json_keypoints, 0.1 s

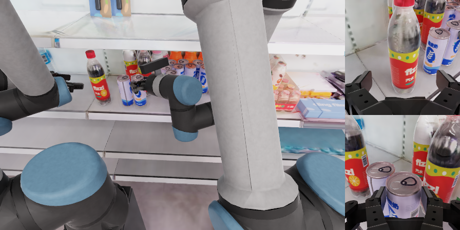R 429 189 125, 69 63 -37, 67 -74 0, 47. L 382 417 147, 71 -53 -47, -59 -80 0, 85. Camera -151 39 501, 73 3 -69, 5 -100 1
{"right": {"points": [346.9, 113.4, 169.4, 406.8, 213.3, 125.2, 451.9, 163.7, 125.2]}, "left": {"points": [297.3, 480.1, 203.8, 351.1, 374.8, 147.4, 413.4, 459.2, 146.9]}}

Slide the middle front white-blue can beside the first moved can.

{"right": {"points": [348.3, 115.9, 165.8, 403.6, 220.4, 121.1, 457.4, 161.4, 120.8]}, "left": {"points": [297.2, 479.9, 204.0, 351.1, 374.7, 147.5, 413.3, 459.3, 147.0]}}
